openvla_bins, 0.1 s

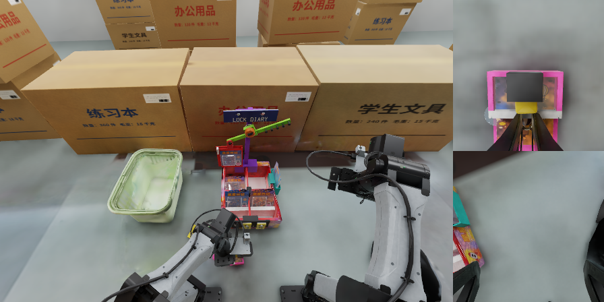R 385 115 602, 18 29 94, 93 25 -26, 97. L 18 391 718, 34 63 70, 6 72 -69, 12. Camera 822, -2 -68 -73

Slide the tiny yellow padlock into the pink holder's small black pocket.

128 128 128 128 128 128 254 129 128 128 128 128 128 32
